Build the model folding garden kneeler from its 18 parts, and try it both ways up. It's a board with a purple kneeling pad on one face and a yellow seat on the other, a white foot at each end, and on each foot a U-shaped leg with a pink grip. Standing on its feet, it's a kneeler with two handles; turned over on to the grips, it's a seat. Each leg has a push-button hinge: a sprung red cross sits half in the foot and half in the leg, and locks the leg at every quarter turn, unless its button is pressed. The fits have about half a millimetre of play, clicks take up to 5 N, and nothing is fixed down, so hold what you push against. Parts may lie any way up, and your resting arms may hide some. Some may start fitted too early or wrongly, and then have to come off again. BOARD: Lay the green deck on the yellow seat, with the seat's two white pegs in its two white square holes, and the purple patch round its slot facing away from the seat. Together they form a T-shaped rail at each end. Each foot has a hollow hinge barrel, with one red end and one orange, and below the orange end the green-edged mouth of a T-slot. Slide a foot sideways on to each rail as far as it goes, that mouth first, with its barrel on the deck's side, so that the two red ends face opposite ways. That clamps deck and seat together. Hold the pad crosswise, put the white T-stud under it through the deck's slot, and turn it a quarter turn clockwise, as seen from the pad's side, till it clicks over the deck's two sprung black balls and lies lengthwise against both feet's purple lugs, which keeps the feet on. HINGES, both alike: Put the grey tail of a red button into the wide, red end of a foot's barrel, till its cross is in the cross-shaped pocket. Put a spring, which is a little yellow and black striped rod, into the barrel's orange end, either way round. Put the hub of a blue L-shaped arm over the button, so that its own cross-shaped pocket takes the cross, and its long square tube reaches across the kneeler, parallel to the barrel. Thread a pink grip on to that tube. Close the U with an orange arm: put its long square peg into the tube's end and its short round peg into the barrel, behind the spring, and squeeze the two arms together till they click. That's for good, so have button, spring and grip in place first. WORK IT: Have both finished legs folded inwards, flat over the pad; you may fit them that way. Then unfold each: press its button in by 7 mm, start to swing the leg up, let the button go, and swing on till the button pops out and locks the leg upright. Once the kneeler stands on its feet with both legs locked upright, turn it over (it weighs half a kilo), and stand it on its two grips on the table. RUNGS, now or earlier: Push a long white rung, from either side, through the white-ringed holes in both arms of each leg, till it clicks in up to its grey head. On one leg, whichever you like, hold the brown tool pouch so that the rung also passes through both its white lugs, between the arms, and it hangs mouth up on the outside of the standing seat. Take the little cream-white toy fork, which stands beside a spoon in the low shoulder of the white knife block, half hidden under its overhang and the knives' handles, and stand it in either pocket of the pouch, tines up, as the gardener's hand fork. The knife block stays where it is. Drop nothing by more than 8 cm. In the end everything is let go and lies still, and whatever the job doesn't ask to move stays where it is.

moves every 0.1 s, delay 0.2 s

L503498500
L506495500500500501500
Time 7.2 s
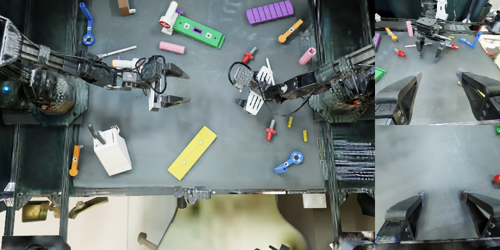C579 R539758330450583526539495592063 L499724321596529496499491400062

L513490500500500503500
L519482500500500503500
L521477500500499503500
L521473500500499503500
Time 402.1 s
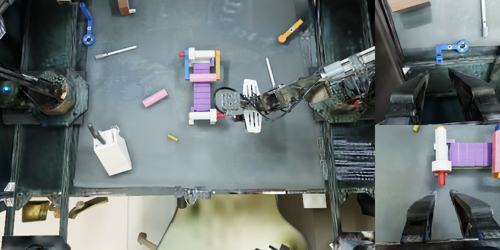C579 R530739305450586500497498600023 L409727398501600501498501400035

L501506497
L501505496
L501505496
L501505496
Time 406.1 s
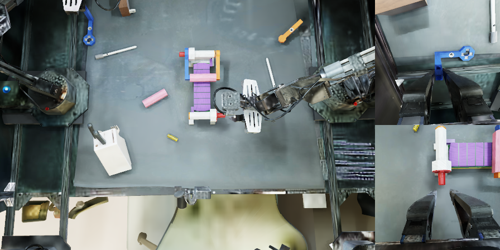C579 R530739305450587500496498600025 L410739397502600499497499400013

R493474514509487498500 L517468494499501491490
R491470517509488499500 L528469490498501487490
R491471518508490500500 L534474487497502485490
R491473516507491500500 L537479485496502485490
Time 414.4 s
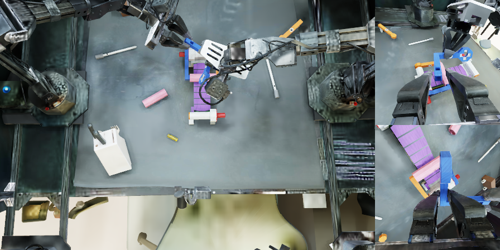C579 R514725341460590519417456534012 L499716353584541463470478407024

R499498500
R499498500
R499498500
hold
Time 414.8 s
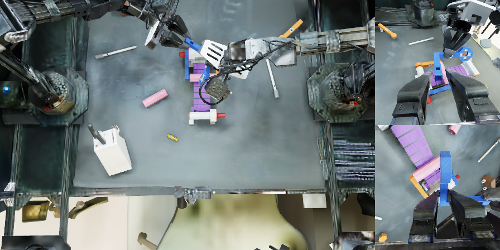C579 R514725341460590519417456534012 L499716353583541463470478407024

hold
L495498503
L490495504
L481491509
L474488513499500501500
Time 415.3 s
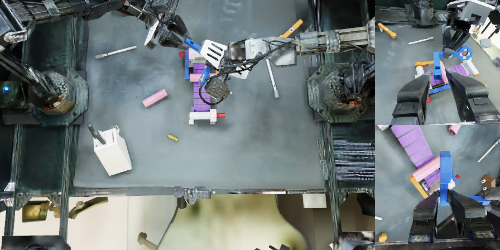C579 R514725341460590519417456534011 L498715353583542463470478407024

L478493509498501507500
L484499501496501512500
L493504493496502517500
L498505489496503519500
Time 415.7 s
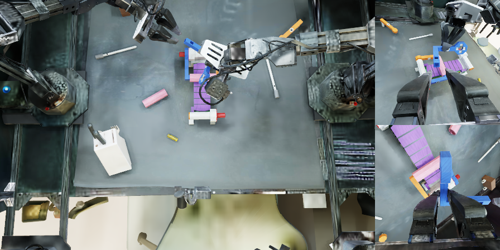C579 R514725341460590519417456534011 L490713356581545462472474408024

R501489499500499498490 L501507486498503520477
R503479497501498497490 L501510485498503521477
R509470493502496494490 L502512486499501520490
R514465488503494491490 L502511488501501518500
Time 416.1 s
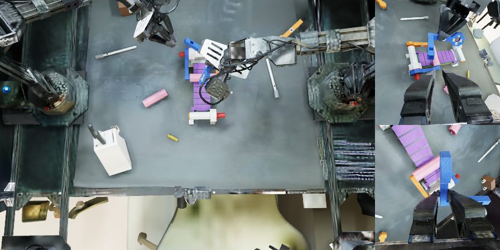C579 R514723341461590519416457533011 L488715352568560458479461410006

R514469485503493490490 L503509491502501515500
R520481479503491488490 L502510489503499516500
R527493474504489485490 L502512487504498519500
R521499479503492489490 L503508491504499513500
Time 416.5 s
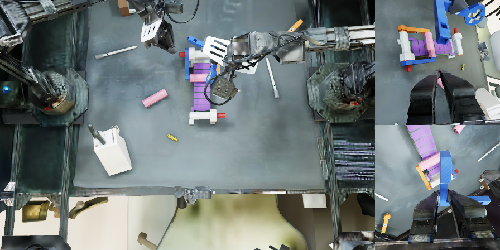C579 R519712338469593520410465526011 L488718347553573457490455411000

R518511482503493490490 L503508491505500510500
R518522484503493491490 L503509492506498511500
R521531482503492489490 L503510490506497512500
R520537483503492489490 L504510488507498512500
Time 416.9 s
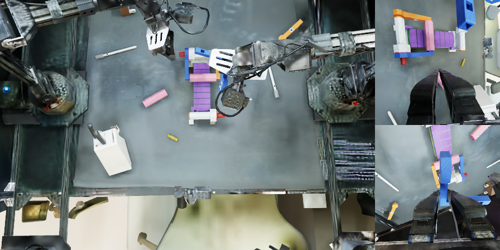C579 R526712332479596521404476516011 L487720343541583462501458409000

R518542486503493489490 L503510489508497511500
R517547488503493489490 L503510489509496511500
R512536491503495491490 L504508493507498507500
R511537493503496492490 L504508492508498505500
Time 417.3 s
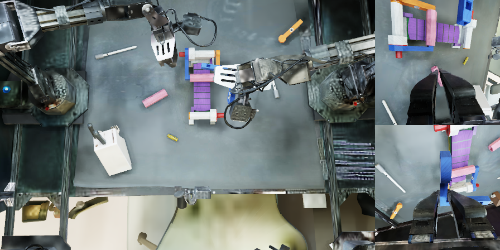C579 R532722327487597522401485508011 L487723339529591470513465407000

R511543494503496492490 L504509491510496506500
R513550493503495491490 L504510489511495507500
R511538494502496492490 L504508490508498504500
R505535493502497493490 L504510489512496503500
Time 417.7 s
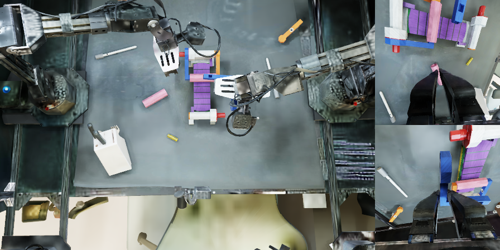C579 R534733325492597524400491502011 L487726335522595479521475406000

R500537491502497493490 L504514485516493503500
R498531491502498494490 L503519477520492500500
R496519491501498496490 L501522472521493497500
R497510494 L501523473519494492500
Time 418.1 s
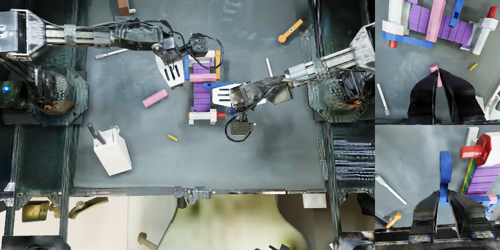C579 R534743322497597525400497499011 L488729330518598495532489406000

R499506497 L501522475518495488500
R501506498 L502521475514497484500
R501505498 L502520474512500481500
R502505498 L502512484507502486500
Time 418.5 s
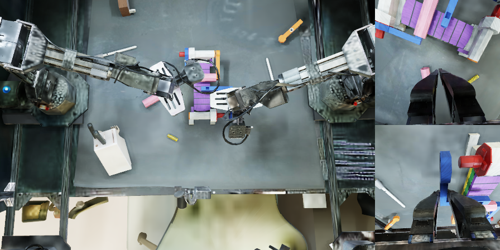C579 R533745321498597526400498498011 L488736320526595518543505410000

R502505498 L503509485504504486500
R502505498 L503508487502503486500
R501503499 L502510484501504486500
L504507484500505488500
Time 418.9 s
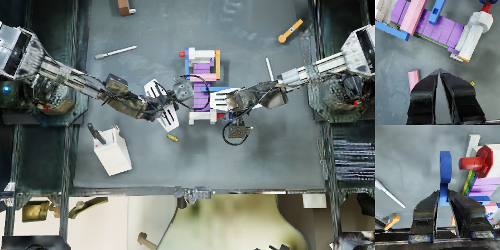C579 R533746321498597526400499498011 L488742313542587526546504411000

L505506487500505490500
L506505491500504492500
L505505492500504494500
L504505493501504496500
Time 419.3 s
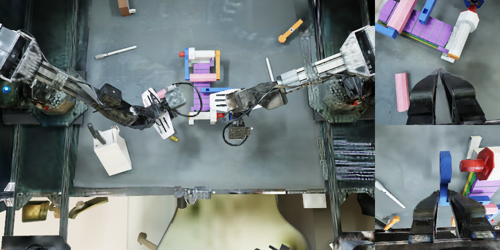C579 R533746321499597526400499498011 L489744308555580523544496410000

L504506495501504498500
L505506497502503499500
L506506498
L505506499
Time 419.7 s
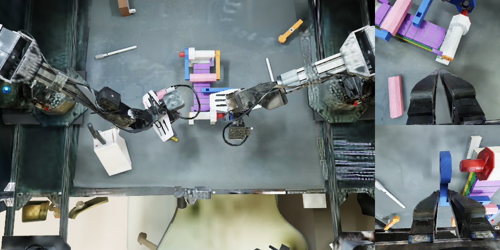C579 R533746321499597526400499498011 L491745306560577521542492410000

L505504498
L506501498
L505501498
L505501498
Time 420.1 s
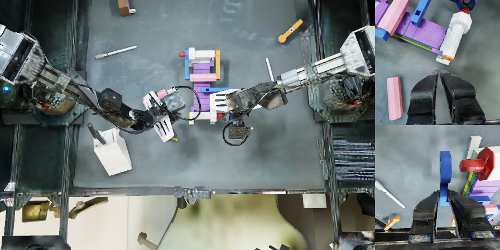C579 R533746321499597526400499498011 L491746306559577522542493409000

L505501498
L503500499
L502501499
hold
